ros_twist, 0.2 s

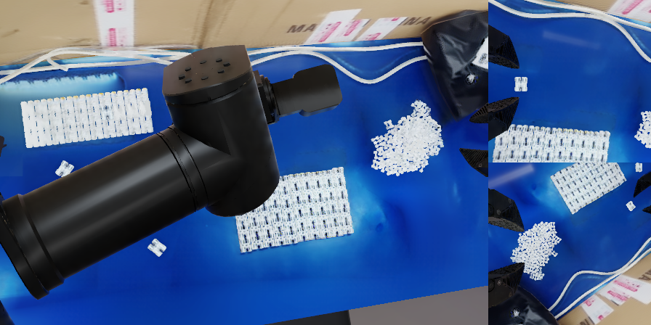R 266 -285 141, 18 29 -94, 86 -51 0, 44. L 318 11 37, 4 -26 -97, -99 -13 0, 39. Camera 184 179 851, 11 -20 -97, -14 -97 19

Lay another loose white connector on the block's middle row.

right_twist: {linear: {x: 0.000, y: 0.000, z: 0.000}, angular: {x: 0.00, y: 0.00, z: 0.00}}
right_gripper: {position: 0.045}
left_twist: {linear: {x: -0.005, y: -0.017, z: -0.014}, angular: {x: 0.00, y: 0.00, z: 0.00}}
left_gripper: {position: 0.040}
